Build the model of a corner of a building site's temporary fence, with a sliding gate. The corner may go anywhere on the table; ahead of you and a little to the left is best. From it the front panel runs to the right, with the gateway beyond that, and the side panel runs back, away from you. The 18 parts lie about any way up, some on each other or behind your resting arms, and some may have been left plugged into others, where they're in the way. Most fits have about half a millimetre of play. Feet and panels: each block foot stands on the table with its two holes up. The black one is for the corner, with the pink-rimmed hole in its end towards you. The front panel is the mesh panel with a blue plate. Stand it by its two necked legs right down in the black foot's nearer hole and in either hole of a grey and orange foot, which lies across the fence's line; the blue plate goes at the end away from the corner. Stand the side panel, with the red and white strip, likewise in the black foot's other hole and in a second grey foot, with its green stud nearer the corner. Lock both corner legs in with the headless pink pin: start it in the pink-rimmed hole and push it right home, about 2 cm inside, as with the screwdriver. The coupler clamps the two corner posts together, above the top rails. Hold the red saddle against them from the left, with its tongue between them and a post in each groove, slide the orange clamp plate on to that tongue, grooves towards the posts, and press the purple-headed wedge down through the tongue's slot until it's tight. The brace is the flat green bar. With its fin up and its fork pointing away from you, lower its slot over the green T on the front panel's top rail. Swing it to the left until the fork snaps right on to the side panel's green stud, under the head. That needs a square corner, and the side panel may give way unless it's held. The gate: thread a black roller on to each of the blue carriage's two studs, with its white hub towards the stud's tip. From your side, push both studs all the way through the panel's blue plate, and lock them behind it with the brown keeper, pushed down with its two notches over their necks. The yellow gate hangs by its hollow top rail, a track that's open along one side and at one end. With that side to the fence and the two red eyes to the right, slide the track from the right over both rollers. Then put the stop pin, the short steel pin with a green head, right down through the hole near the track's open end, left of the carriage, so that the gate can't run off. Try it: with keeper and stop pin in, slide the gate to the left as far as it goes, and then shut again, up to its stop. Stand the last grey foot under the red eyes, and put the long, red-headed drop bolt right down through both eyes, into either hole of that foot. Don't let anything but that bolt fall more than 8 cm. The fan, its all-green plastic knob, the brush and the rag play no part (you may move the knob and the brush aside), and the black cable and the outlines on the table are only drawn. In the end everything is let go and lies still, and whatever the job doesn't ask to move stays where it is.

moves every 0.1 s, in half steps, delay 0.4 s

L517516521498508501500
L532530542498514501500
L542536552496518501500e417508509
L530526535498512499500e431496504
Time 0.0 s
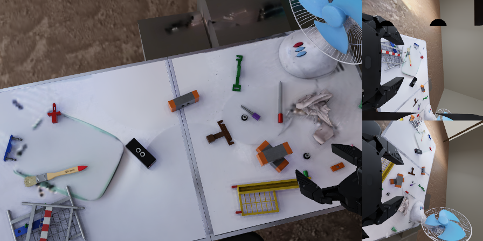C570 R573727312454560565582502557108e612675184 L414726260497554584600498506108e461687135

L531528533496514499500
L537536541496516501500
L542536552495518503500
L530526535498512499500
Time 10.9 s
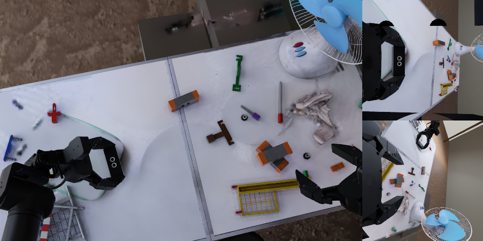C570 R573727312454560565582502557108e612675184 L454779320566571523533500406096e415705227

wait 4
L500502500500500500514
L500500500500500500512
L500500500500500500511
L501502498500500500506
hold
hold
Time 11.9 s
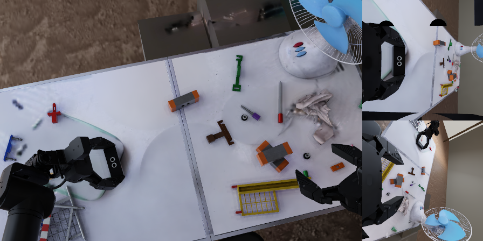C570 R573727312454560565582502557108e612675184 L454780320566571523533500406098e416705228

hold
hold
hold
hold
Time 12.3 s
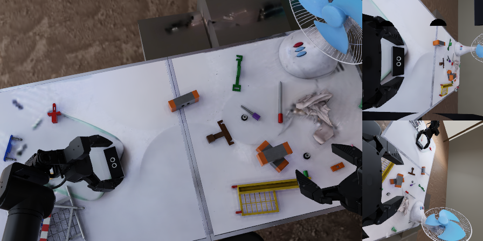C570 R573727312454560565582502557108e613675185 L454779320566571523533500406107e415705227

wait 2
R484510506496486491460 L483476493
R466520510495474480460 L466452489
R458518518496466476460e591494594 L456440488
R453520514494466476467e589492608 L460440487
R457522513494466476484 L476464489
R455520515496466476492 L493488496
R455520515494466476500 L503502497
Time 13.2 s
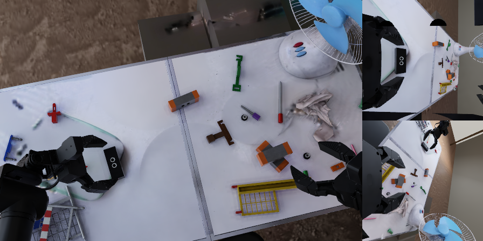C570 R569730313453567558575497566081e620675193 L449774318566571523533500406107e412703225

R455520515494466476500
R456520517496466476500
R458522518496466476500
R465522516494468476500e508454651
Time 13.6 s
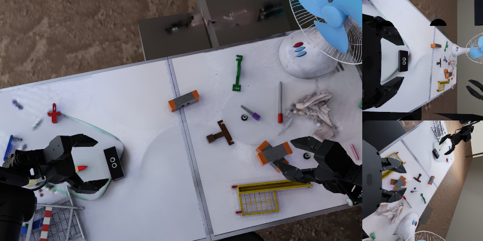C570 R561735315454577543557489581057e634674216 L445768317566571524533500406107e408701221

R473522518494468476500e498436646
R485524517494468476500
R492526516496468476500
R501522513497474481500
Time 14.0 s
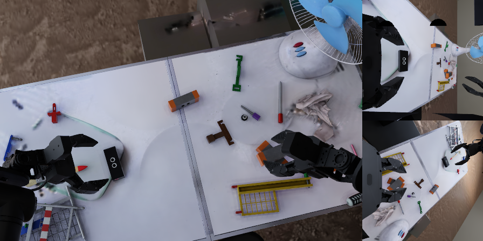C570 R553740318459586529534485593056e640671245 L445768317566571523533500406107e408701221

R510520511496480482500
R511520507495484486500
R514520510498484485500e465440553
R518524503496484484500
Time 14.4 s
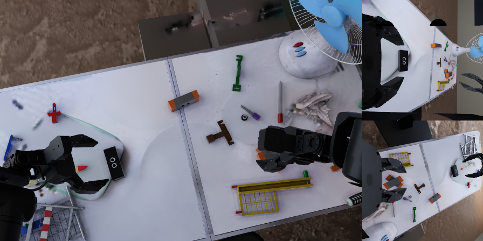C570 R549745320468593517511485598056e637656271 L445768317566571523533500406107e408701221

R520522501495482486500
R522520504497482487500
R524522502495484486500
R531528502494480484500
